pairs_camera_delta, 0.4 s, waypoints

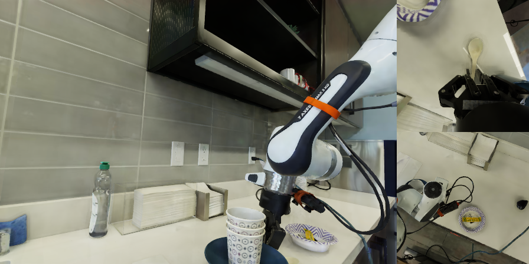R 176 324 517, -23 97 -8, 0 -8 -100, 23. Camera 295, 6 -99 8

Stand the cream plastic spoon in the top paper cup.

position x=-3 y=+8 z=-1 rotation rx=-0.1 ry=-1.6 rz=+0.2 grip=-2
